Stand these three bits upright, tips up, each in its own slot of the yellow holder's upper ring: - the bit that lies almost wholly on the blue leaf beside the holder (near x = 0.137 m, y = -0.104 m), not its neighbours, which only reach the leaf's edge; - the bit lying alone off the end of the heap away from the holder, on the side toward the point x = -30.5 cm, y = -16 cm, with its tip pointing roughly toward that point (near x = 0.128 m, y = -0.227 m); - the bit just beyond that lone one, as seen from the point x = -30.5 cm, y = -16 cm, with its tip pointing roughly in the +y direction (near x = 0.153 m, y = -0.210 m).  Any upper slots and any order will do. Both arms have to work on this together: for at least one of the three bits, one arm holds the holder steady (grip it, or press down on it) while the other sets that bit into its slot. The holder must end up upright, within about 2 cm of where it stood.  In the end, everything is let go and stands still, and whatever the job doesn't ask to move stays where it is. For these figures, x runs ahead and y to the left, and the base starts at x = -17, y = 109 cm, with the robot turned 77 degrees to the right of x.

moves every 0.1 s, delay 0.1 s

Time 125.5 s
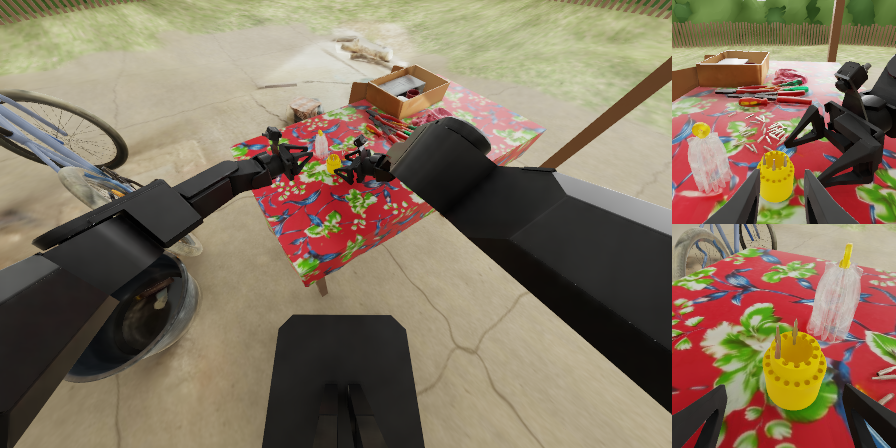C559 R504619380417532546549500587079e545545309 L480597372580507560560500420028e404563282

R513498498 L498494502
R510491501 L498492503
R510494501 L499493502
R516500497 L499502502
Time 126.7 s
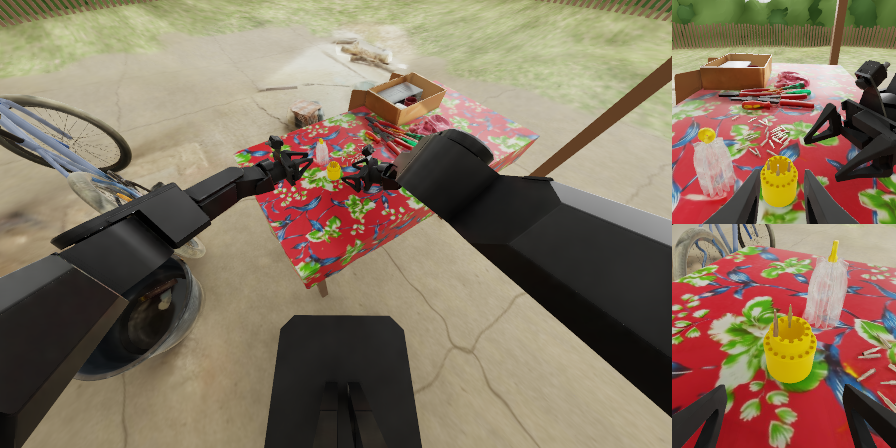C559 R510625378418533546549501587079e548549309 L480603372579506561561500420028e407565283

R513501496 L499503501
R511499497 L499503501e505497500
R511500497 L500502501
R512502496 L499501502
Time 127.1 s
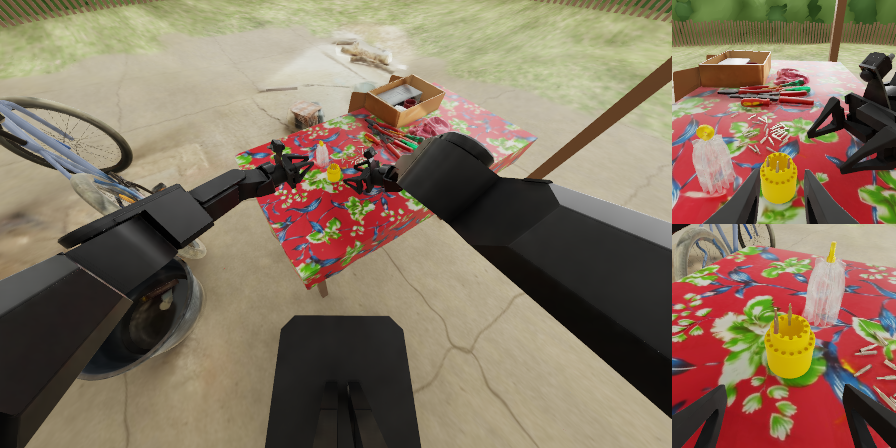C559 R512626377418533546550501587079e548549308 L480606371580507560560500420028e408566284

R511499497 L497496504
R514500496 L497497505
R514499495 L498496504
R514498494 L498498503
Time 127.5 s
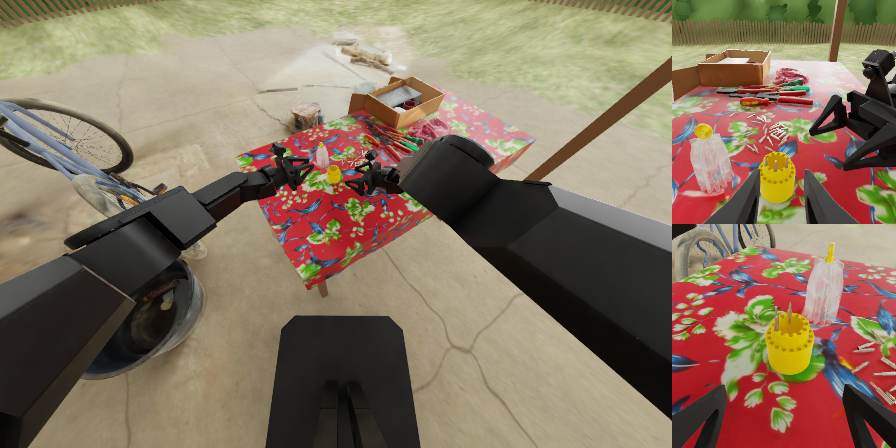C559 R513627376418533546549501587079e549550308 L480607371580506560560500420028e409567284

R514497495 L498498503
R514497495e511492500 L498499502
R514497496e511491500
R510493500500502502500
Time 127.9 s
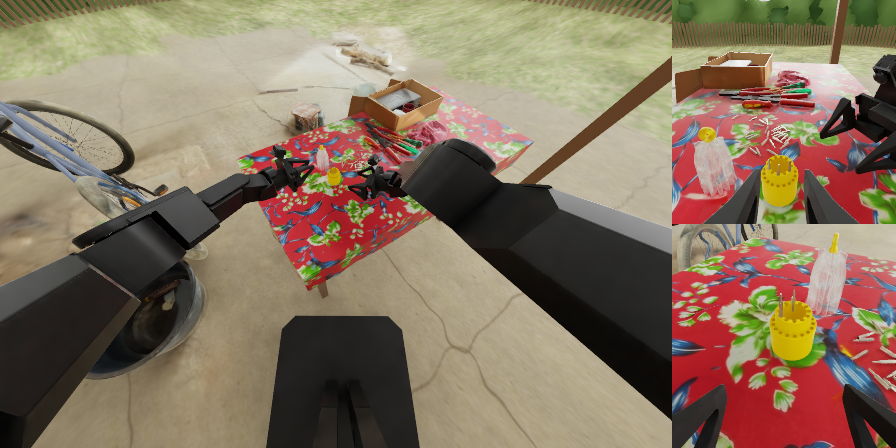C559 R517630374418535546549500587079e551552308 L479610372579506561561500421028e410568284

R506496500
R504498500 L500504500
R505500500 L500505500
R505500500 L500505500
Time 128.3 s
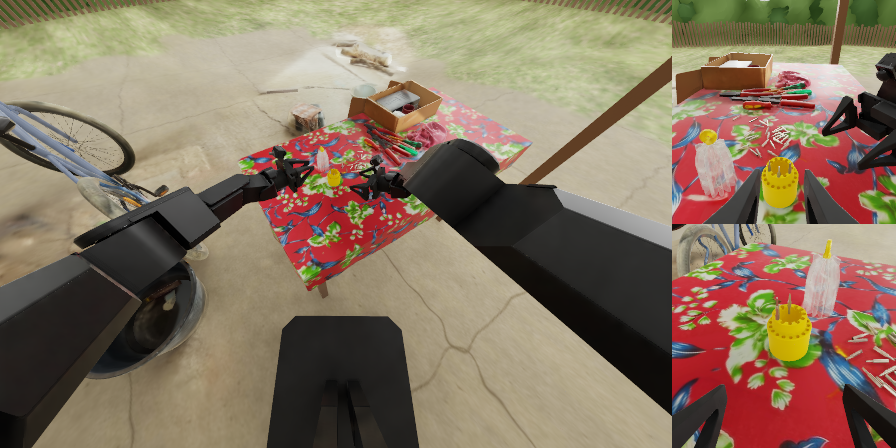C559 R517630374418534546549500587079e552552308 L479610372579506561561500421028e411568285

R504500500 L500502500
R504500500
R502500500
hold
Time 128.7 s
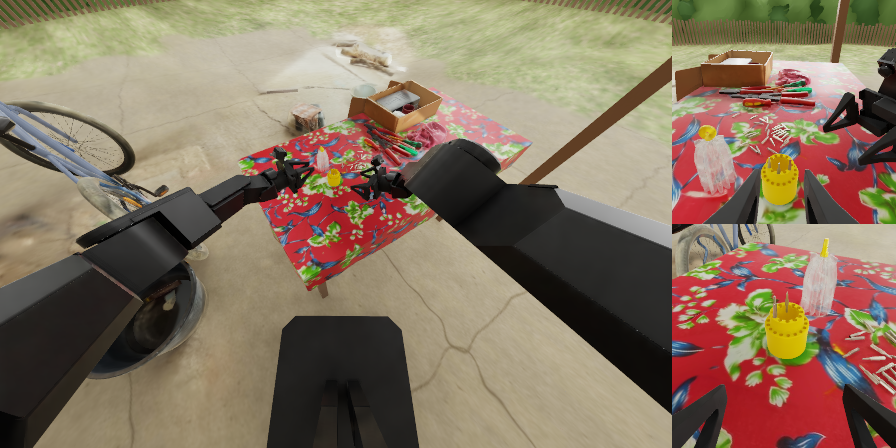C559 R518630374418534546550500587079e552552308 L479611372579507561561500421028e411568285

hold
hold
hold
hold
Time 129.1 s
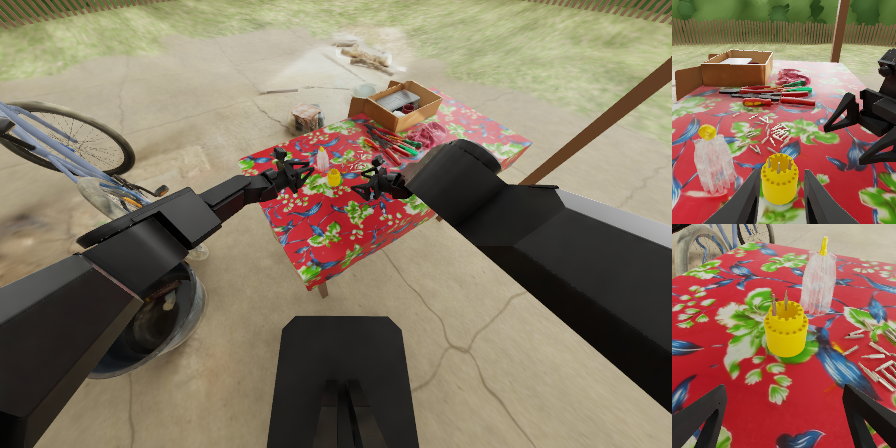C559 R518631374418534547550500587079e552552308 L479611372579507561561500421028e411568285

R500498500
R500498500
hold
hold
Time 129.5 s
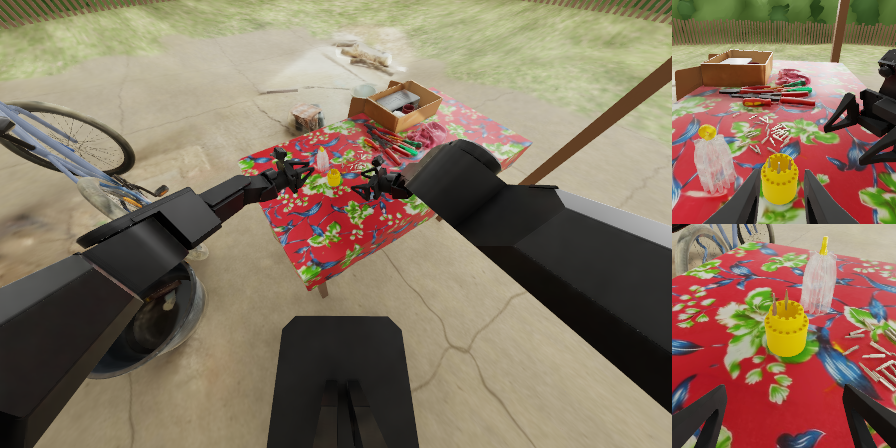C559 R518631374418534546550500587079e552552308 L479611372579507561561500421028e411568285

hold
hold
hold
hold
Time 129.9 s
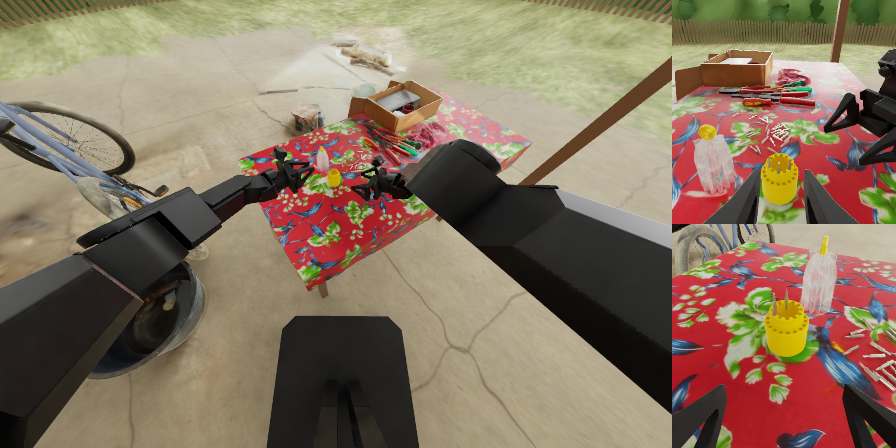C559 R518631374418534546550500587079e552552308 L479611372579507561561500421028e411568285

R499498500
R499498501
R499498501
R500498500
done
